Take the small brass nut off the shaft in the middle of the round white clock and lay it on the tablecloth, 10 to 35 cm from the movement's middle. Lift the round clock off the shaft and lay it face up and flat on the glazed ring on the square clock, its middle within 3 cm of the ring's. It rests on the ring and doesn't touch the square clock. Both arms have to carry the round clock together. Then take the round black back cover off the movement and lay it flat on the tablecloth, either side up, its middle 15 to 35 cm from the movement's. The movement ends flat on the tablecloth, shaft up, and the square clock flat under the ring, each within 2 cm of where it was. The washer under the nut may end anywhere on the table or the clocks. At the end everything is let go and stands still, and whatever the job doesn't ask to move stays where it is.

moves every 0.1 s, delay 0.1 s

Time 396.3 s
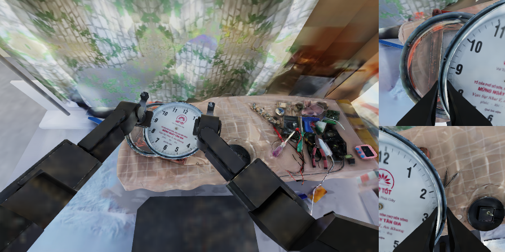C560 R517652327506595530598500481017e559606256 L450652340506595529598500480017e410589259

R465501513 L465501512
R476499511e484490522 L476499509
R478500510e486489522 L478500508
R479501511 L480503508
R485500508e488491516 L484501506e497495503
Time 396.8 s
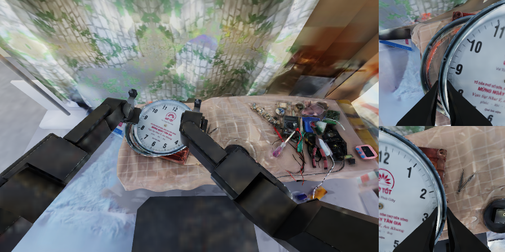C560 R503652332506595530598500481017e550603263 L436653345506596529598500480017e406585261

R485500506 L485500505
R496500505e498492512 L495502502e500498502
R499501502e502493512 Le501498502
R498500505 L496501502
R499499506e501493511 L499500502e500498503
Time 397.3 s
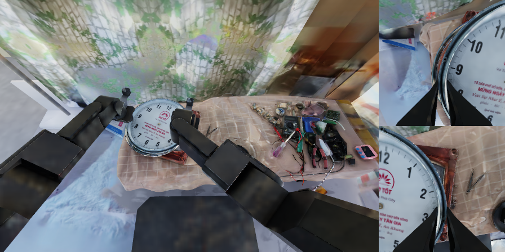C560 R497652333506595529598500481017e546600269 L431653346505596529598500480017e404584262

R497504505 L496504503
R500503505e500494509 L499504501e502499503
R498506503 L498507501
R501503504e500494508 L501505501e502499503
R500505503 L499506501
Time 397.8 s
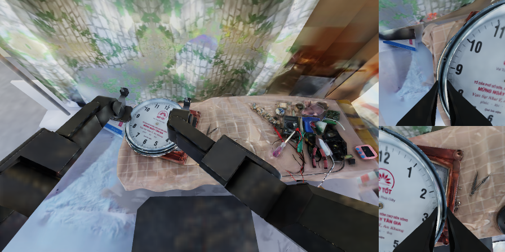C560 R494654334505595529598501481017e545597272 L427654347505596529598501480017e404583262

R503503504e501494508 L502504501e503499503
R501504502 L501505501
R503502504 L504504501
R504505503 L505506500
R506508502 L506508500
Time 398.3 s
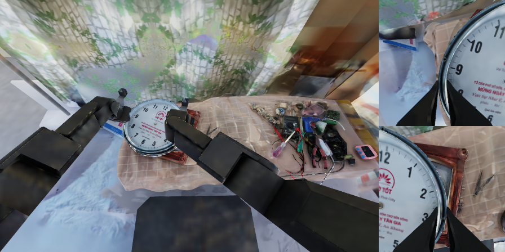C560 R492655335505595530598500482017e543596275 L426656348505596529598500481017e404582263

R507510501 L507510500
R508508500e505495508 L506507500e505501504
R509509499498502499500e506495508 L507508499
R511503505 L509506500
R511504503 L510504500
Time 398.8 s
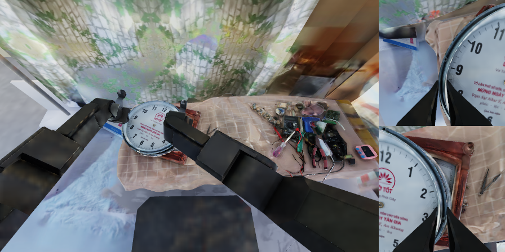C560 R491658334504596529598502482018e542595276 L424658348505595529598500482017e404582263

R510504502 L510504500
R510504502 L510504500
R511504501 L510504499
R511504501 L510504499
R510503501 L510504499
R510503501 L510504499
R510503501 L510504499
R510503501 L510504499
R510503501 L509503499
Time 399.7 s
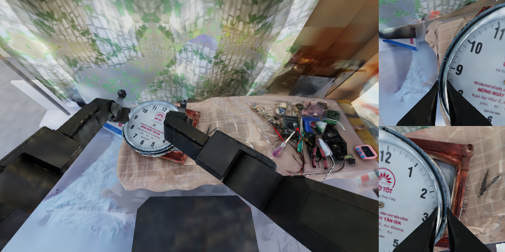C560 R491658335504595529598501482018e543595276 L424658348505596529598500482017e405583264

R510503501 L509503498
R509503501 L508503498
R509503501 L508503498
R508503501 L507502498
R508502501 L507502498
R508502501 L507502498
R508502501 L507502498
R508503501 L507502498
R507502501 L506502498
R504501500 L504501498
R502500500
